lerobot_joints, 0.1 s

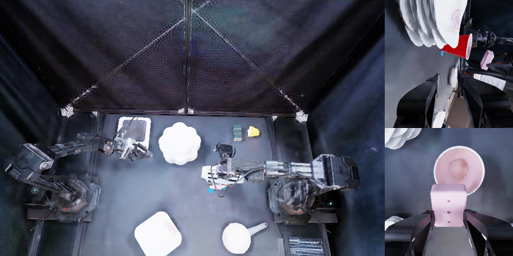R joints -5 -6 15 -1 74 91, 34 -123 190, 4 10 -99, -9 -99 -10, 35. L joints 58 -4 59 81 -55 -131, 160 155 131, -6 -92 -40, 0 -40 92, 22. Camera -236 5 1243, 43 -3 -90, 1 -100 3
{"right_j1.pos": -5.5, "right_j2.pos": -5.6, "right_j3.pos": 15.1, "right_j4.pos": -1.4, "right_j5.pos": 74.1, "right_j6.pos": 90.8, "right_grip.pos": 58, "left_j1.pos": 58.3, "left_j2.pos": -4.2, "left_j3.pos": 58.5, "left_j4.pos": 81.0, "left_j5.pos": -55.1, "left_j6.pos": -130.8, "left_grip.pos": 37}

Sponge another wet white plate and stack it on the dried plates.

{"right_j1.pos": -5.5, "right_j2.pos": -5.6, "right_j3.pos": 15.1, "right_j4.pos": -1.4, "right_j5.pos": 74.1, "right_j6.pos": 90.8, "right_grip.pos": 0, "left_j1.pos": 61.8, "left_j2.pos": -1.0, "left_j3.pos": 54.0, "left_j4.pos": 82.1, "left_j5.pos": -55.4, "left_j6.pos": -131.9, "left_grip.pos": 36}
